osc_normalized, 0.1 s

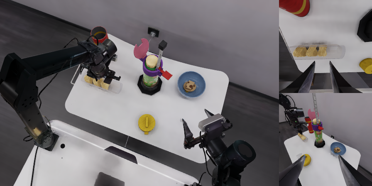R 257 -211 242, 69 64 -34, 68 -73 0, 87. L 322 193 98, 0 -1 -100, -2 -100 1, 37. Camera 75 -68 912, 28 10 -95, 34 -94 0

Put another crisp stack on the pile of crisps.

[0.000, 0.000, 0.000, 0.000, 0.000, 0.000, -1.00, 0.000, 0.000, 0.000, 0.000, 0.000, 0.000, 0.15]
